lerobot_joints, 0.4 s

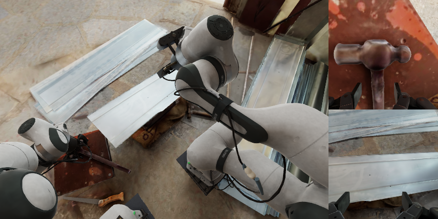R joints -2 -64 -10 -162 -5 127 -5, 349 -310 559, 49 1 -87, -3 -100 -2, 89. L joints 13 9 -14 -145 -5 144 -26, 416 224 230, -16 -9 -98, 48 -88 0, 59. Camera 3 3 1115, 34 -28 -90, -64 -77 0
{"right_j1.pos": -2.2, "right_j2.pos": -64.4, "right_j3.pos": -9.7, "right_j4.pos": -162.4, "right_j5.pos": -5.2, "right_j6.pos": 127.1, "right_j7.pos": -5.0, "right_grip.pos": 100, "left_j1.pos": 12.8, "left_j2.pos": 8.7, "left_j3.pos": -14.3, "left_j4.pos": -144.6, "left_j5.pos": -5.4, "left_j6.pos": 143.6, "left_j7.pos": -25.7, "left_grip.pos": 66}

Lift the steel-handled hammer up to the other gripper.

{"right_j1.pos": -2.2, "right_j2.pos": -64.4, "right_j3.pos": -9.7, "right_j4.pos": -162.4, "right_j5.pos": -5.2, "right_j6.pos": 127.1, "right_j7.pos": -5.0, "right_grip.pos": 100, "left_j1.pos": 12.5, "left_j2.pos": 10.8, "left_j3.pos": -14.0, "left_j4.pos": -144.9, "left_j5.pos": -4.6, "left_j6.pos": 146.0, "left_j7.pos": -26.2, "left_grip.pos": 66}
